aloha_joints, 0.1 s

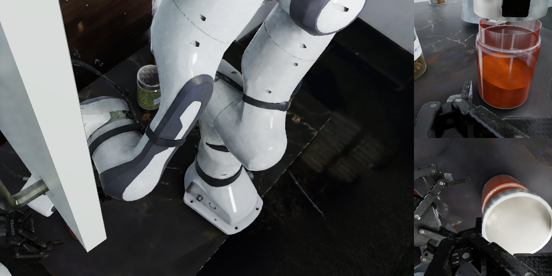R joints 79 -21 -10 -167 -6 146 -77, 113 13 134, 0 -1 -100, -51 -86 1, 78. L joints 7 24 -15 -163 -74 115 2, 135 58 56, -41 -86 -30, -90 43 0, 88. Camera -227 121 1004, 29 -44 -85, -67 -73 15
[0.117, 0.411, -0.254, -2.846, -1.291, 2.005, 0.043, 1.00, 1.374, -0.361, -0.174, -2.908, -0.109, 2.555, -1.336, 0.88]

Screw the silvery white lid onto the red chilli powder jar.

[0.119, 0.418, -0.253, -2.844, -1.291, 2.010, 0.048, 1.00, 1.374, -0.361, -0.174, -2.908, -0.109, 2.555, -1.335, 0.42]
